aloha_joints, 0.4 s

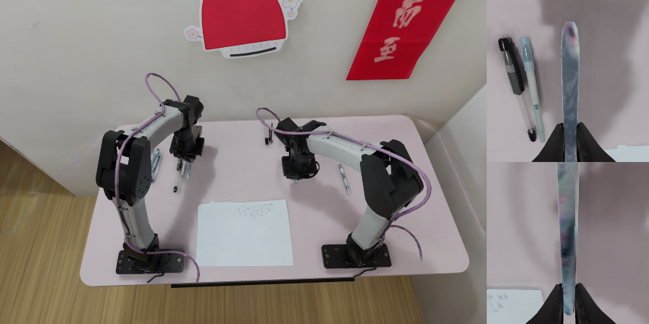R joints 33 100 66 -58 1 32, 251 -152 74, -1 -3 -100, 3 -100 3, 8. L joints -18 111 81 -64 0 -12, 325 201 82, -5 2 -100, -12 -99 -1, 8. Camera -160 25 934, 48 0 -88, -2 -100 -1
[-0.322, 1.930, 1.421, -1.115, 0.001, -0.205, 0.09, 0.578, 1.742, 1.154, -1.005, 0.021, 0.551, 0.09]

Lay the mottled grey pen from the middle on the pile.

[-0.135, 1.867, 1.352, -1.074, -0.006, 0.018, 0.03, 0.733, 1.925, 1.382, -1.047, 0.009, 0.790, 0.05]
